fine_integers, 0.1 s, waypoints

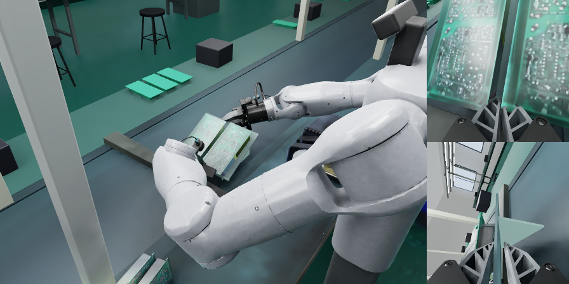R 547 -198 114, 69 67 -28, 0 -38 -92, 10. L 508 -33 40, 30 -69 -66, -95 -27 -15, 0. Camera -56 607 748, 51 -64 -58, -78 -62 0
54659,-19782,11443,-18529,4982,-7406,1039,50804,-3345,3975,19888,-16134,10211,0

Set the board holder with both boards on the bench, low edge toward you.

53385,-17637,12137,-18503,4174,-6693,0,48735,-3446,5847,19818,-15523,10564,0
